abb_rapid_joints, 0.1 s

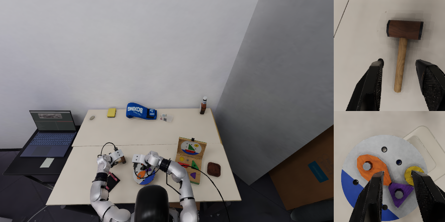R joints -99 -12 65 29 47 64 42, 305 101 127, 5 46 -88, 99 -11 0, 32. L joints -55 58 -33 35 1 26 -62, 377 296 74, 43 -12 -90, -79 -54 -30, 36. Camera -62 -44 1023, 69 -2 -73, -3 -100 0
T_ROB_R: MoveAbsJ [-99.0,-12.4,64.9,28.6,46.9,64.1,42.1], vmax, fine, tool0;
T_ROB_R: g_MoveTo 31.7;
T_ROB_L: MoveAbsJ [-54.6,58.1,-33.3,34.7,1.3,25.8,-61.8], vmax, fine, tool0;
T_ROB_L: g_MoveTo 35.8;

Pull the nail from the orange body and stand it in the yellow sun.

T_ROB_R: MoveAbsJ [-100.8,-10.5,64.8,25.1,48.2,68.5,41.4], vmax, fine, tool0;
T_ROB_R: g_MoveTo 30.2;
T_ROB_L: g_MoveTo 36.2;
